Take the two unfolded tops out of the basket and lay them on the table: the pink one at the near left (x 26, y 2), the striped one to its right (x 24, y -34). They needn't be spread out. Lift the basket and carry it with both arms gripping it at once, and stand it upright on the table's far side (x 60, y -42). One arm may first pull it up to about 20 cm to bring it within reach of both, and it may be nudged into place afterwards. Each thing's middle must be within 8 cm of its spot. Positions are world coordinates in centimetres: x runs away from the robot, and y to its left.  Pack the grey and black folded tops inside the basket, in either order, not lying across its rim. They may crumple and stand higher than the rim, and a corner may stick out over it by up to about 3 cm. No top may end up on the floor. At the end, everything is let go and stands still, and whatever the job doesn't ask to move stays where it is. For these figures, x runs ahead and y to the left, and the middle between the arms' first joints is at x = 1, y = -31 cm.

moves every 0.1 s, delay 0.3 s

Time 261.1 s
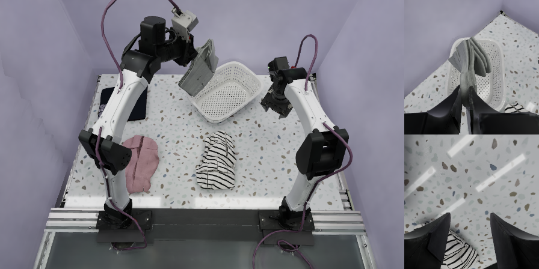C561 R571696387526592531579498439055 L499646414568530567570500429009

L532535558509492494492
L521539545506493497492
L509546529501494502492
L503551521498495505492
L503562516494495507492
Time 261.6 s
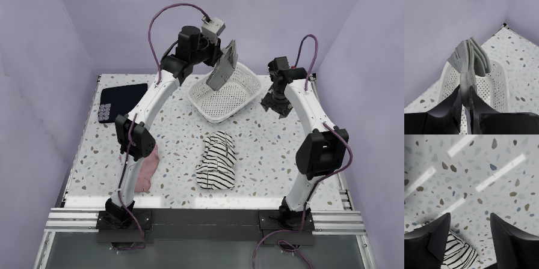C561 R571696387526592531579498439055 L518664432567524570572499431009

L504577514491495510492
L509584508489496513492
L512586501488497515492
L516578492487498515492
L518569485487499516492
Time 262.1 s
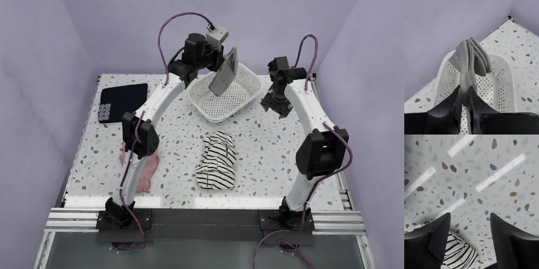C561 R571696387526592531579498439055 L520677434566530569573498432009

L517562483488499515492
L513566482487499516492
L507573484486498517492
L502576487486497518492
L496561495490496515492
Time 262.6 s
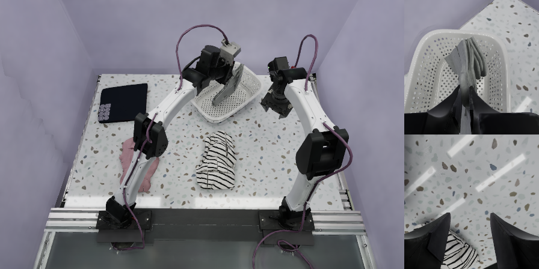C561 R571696387526592531579498439055 L530691427565543562570498428009

L491550498493496513492
L488541500494496511492
L488534503496496509492
L489532504497496508492
L490531505497496508492
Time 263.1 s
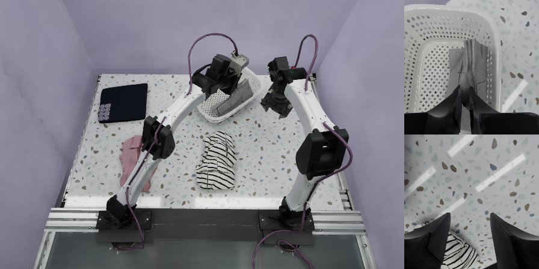C561 R571696387526592531579498439055 L534702422562554557569497428009

L490531505498496508492
L490531505498496507492
L490530505498496507492
L491529505498496507492
L491522506499496506492
